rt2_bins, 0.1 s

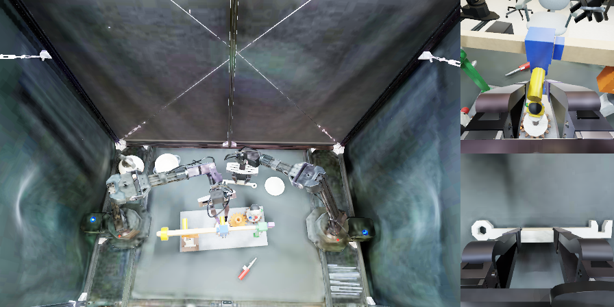R 225 -59 22, -27 2 -96, 12 99 -2, 35. L -8 28 206, -84 -23 -50, -27 96 1, 17. Camera -232 12 1256, 45 -1 -90, 1 -100 2

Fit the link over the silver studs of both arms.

0 128 128 130 128 128 128 255 128 128 128 128 128 128 246
